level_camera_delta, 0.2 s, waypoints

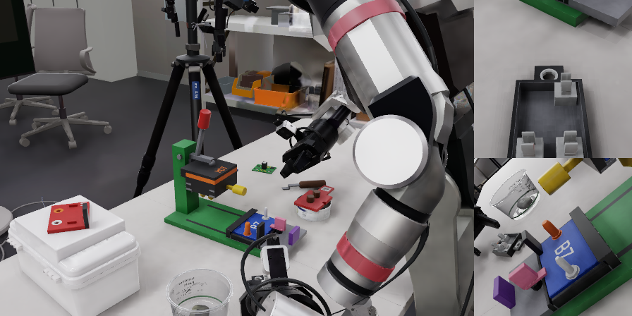R 139 487 1066, -56 26 -79, -53 62 58, 40. L 58 555 655, -12 49 86, 99 0 14, 62. Camera 590, 0 39 92, 100 0 0

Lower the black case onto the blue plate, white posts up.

R500500500500500501501 L496511524506500501504
